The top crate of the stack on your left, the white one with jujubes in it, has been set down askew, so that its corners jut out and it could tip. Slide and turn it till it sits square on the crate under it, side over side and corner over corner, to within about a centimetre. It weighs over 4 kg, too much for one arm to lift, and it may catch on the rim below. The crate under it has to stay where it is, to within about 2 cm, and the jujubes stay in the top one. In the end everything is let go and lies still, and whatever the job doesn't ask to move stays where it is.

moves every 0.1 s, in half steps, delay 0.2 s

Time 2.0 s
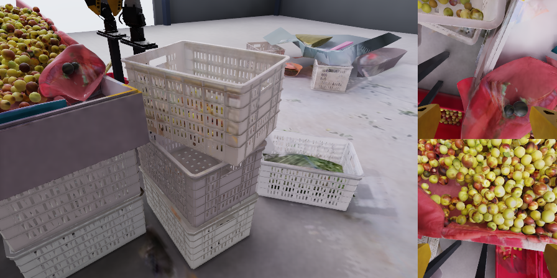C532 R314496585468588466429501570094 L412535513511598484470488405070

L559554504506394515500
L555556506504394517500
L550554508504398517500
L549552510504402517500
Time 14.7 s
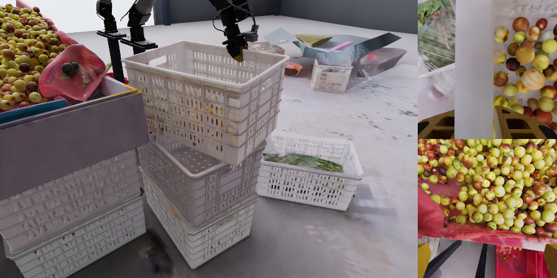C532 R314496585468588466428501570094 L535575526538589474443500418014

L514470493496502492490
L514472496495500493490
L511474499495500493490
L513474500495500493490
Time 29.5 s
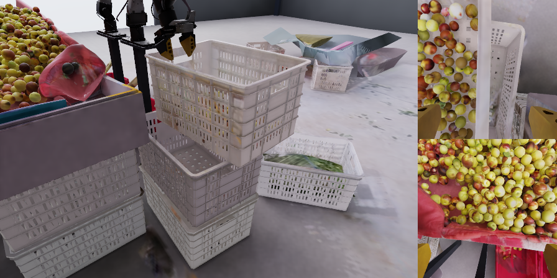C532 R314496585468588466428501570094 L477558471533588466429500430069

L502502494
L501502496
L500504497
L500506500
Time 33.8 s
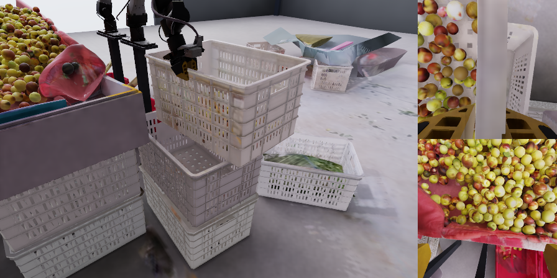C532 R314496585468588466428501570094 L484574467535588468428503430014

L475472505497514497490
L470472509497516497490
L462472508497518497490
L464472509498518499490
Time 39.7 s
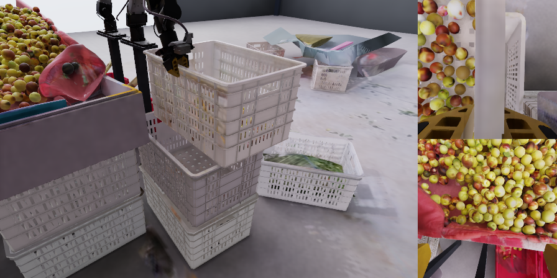C532 R314496585468588466428501570094 L476572470531588465421503438014

L487486484496506499490
L486488486496506499490
L486488486496506499490
L487488487496506499490
L489490488496506499490
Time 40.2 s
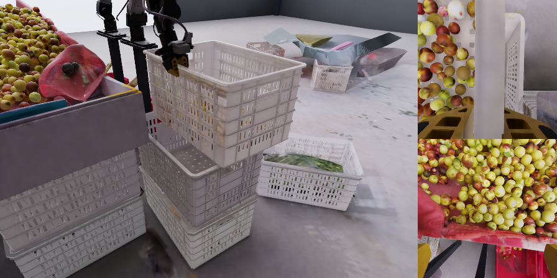C532 R314496585468588466428501570094 L476572469531588464421503439014

L489490488497506500490
L489490488497506500490
L491490490497506500490
L493492489497506500490
L493492489
L496494492
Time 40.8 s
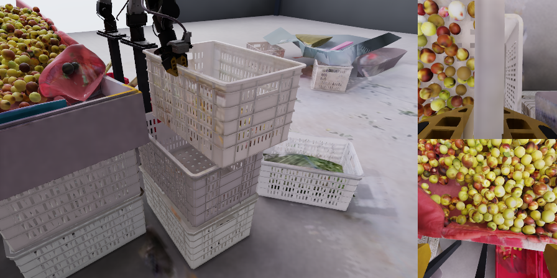C532 R314496585468588466428501570094 L475572469531588464421503439014

L496494492
L496494492
L496494492
L496494492
L495494493
L495496493
L497496495
L497496495
L498498496
L498498496
L498498496
L498498496
L498498496
L495500496
L491500495
L481500492500506500490
L472500490500508500490
L465500486500508500490
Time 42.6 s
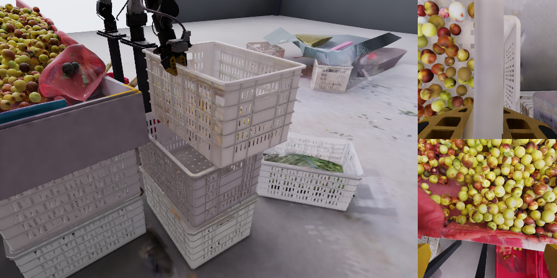C532 R314496585468588466428501570094 L475571468531588463420502440014

L461502488500510500490
L462504489501508498490
L464504493501508498490
L467508496501506498490
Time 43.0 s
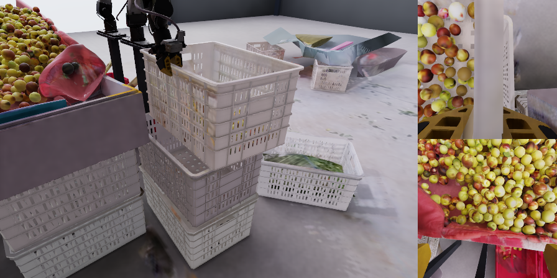C532 R314496585468588466428501570094 L469571465529587461417502444014

L470508501501504498490
L473510504504504498490
L476512506
L483512512504502498490
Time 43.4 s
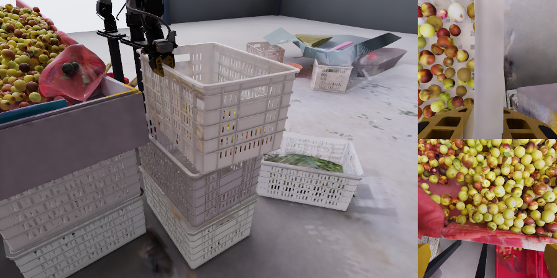C532 R314496585468588466428501570094 L464570462527587459415502448014

L487512513
L489514514
L489514514505500497490
L492514516
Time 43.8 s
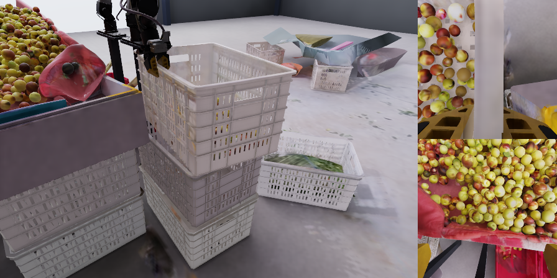C532 R314496585468588466428501570094 L461570461526587458413502450014

L492514516
L493514518
L497514519
L502514520504496498490
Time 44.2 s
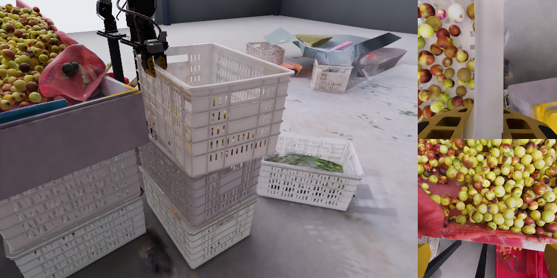C532 R314496585468588466428501570094 L458570460526587458413502451014

L503514521504496498490
L505516522504496498490
L505516522504496498490
L505516522504496498490
L505516522504496498490
L505514522507496498490
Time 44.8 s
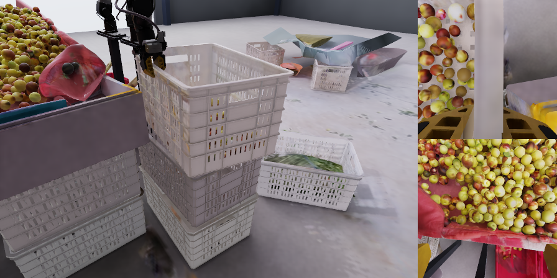C532 R314496585468588466428501570094 L458570460526587457412502452014

L508512522507496498490
L509510520507494498490
L510510519506494499490
L510510516506494499490
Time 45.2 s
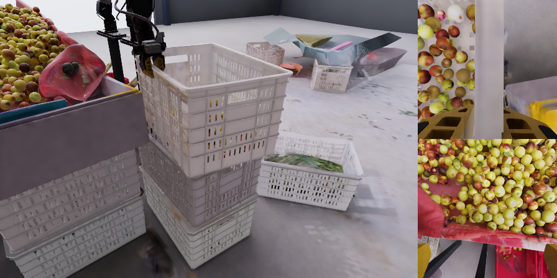C532 R314496585468588466428501570094 L457571460525586457412502453014

L510510516506494499490
L510508513504494498490
L508508512506494499490
L508508512506494499490
L508508509503494500490
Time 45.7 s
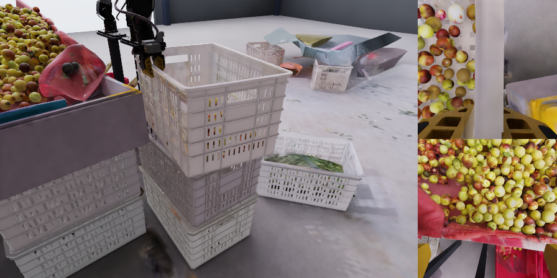C532 R314496585468588466428501570094 L457570461525587457412502453014

L508508509503494500490
L508508509503496500490
L508508509
L508508509
L506508508
L506508508
L506508508
L506508508
L505508507
L503508505
L503508505
L502508504
L502506504
L502506504
L502506504
L502506504
L502506504
L503506503
L503504503
L503504503
L503504503
L503504503
L503504503
L500508500
L498512499504498501490
L494518495
L489524491506498502490
L486530489507498504490
L487534487508498506490
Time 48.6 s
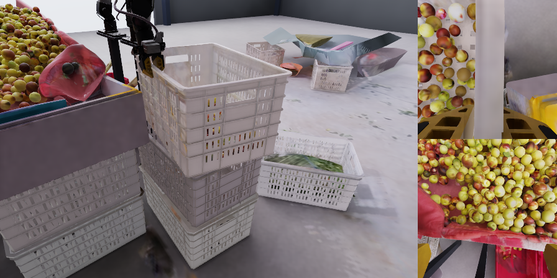C532 R314496585468588466428501570094 L457571461525587458412503453014

L492532485506498505490
L494536485506496505490
L494540485506498508490
L494540485506498508490
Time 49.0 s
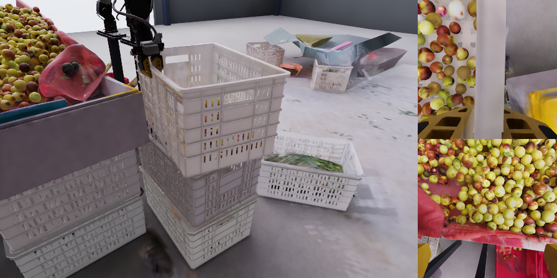C532 R314496585468588466428501570094 L455571462525588459412504454014

L492544488505498507490
L491548490505498507490
L492548491505498507490
L492548491505498507490
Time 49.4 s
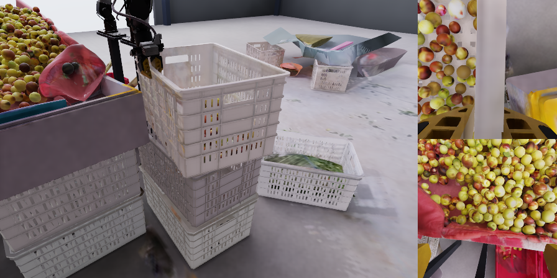C532 R314496585468588466428501570094 L455572462525588460411504454014

L492548491505498507490
L492548491505498507490
L492546491505498507490
L495542493505498507490
L501530498505496507490
L501530498505496507490
L500530503503498505490
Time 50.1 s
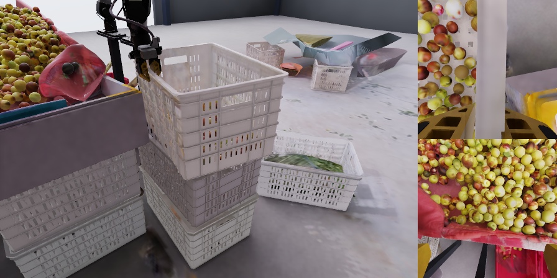C532 R314496585468588466428501570094 L454574460525588460412504454014

L498530506503500505490
L497530510506500505490
L497530510506500505490
L498528509505500504490
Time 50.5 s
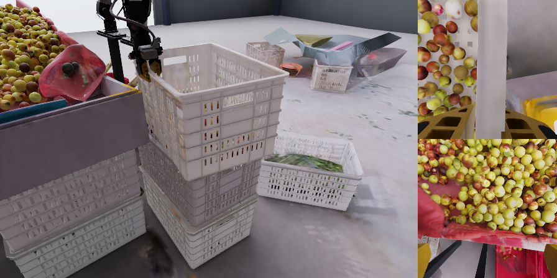C532 R314496585468588466428501570094 L454574459525588460412503452014

L497528510506500505490
L497528510506500505490
L497528510505502504490
L495528512506502505490
L495528512506502505490
L496520507505502504540
L498512506506502505540
L489504519509504508530
L470522548518510510505
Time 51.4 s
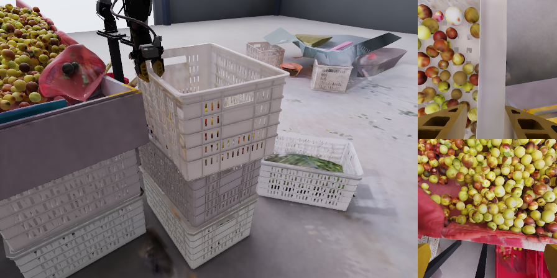C532 R314496585468588466428501570094 L458569454527584453414500449052

L456506565522512511500
L451478574521512509500
L449456583519514508500
L449454590519514508500
